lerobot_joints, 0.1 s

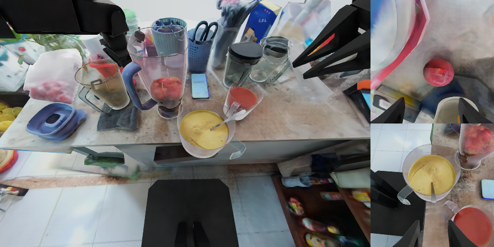R joints -82 68 67 -115 -112 46 68, 399 -182 257, -7 70 -71, 100 10 -1, 28. L joints 100 -37 -116 82 91 6 -75, 641 256 92, 9 19 -98, -61 -77 -20, 55. Torso joints 80. Base. Camera 217 25 381, 50 0 -86, -1 -100 0
{"right_j1.pos": -82.3, "right_j2.pos": 68.4, "right_j3.pos": 67.1, "right_j4.pos": -115.3, "right_j5.pos": -111.7, "right_j6.pos": 46.2, "right_j7.pos": 68.3, "right_grip.pos": 28, "left_j1.pos": 100.4, "left_j2.pos": -37.1, "left_j3.pos": -116.3, "left_j4.pos": 82.2, "left_j5.pos": 91.3, "left_j6.pos": 6.2, "left_j7.pos": -75.3, "left_grip.pos": 55, "t1.pos": 80.0, "forward.pos": 0.0, "left.pos": 0.0, "turn_left.pos": 0.0}

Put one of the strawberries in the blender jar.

{"right_j1.pos": -82.3, "right_j2.pos": 68.4, "right_j3.pos": 67.1, "right_j4.pos": -115.3, "right_j5.pos": -111.7, "right_j6.pos": 46.2, "right_j7.pos": 68.3, "right_grip.pos": 30, "left_j1.pos": 100.5, "left_j2.pos": -37.1, "left_j3.pos": -116.4, "left_j4.pos": 82.3, "left_j5.pos": 90.8, "left_j6.pos": 6.2, "left_j7.pos": -74.9, "left_grip.pos": 56, "t1.pos": 80.0, "forward.pos": 0.0, "left.pos": 0.0, "turn_left.pos": 0.0}
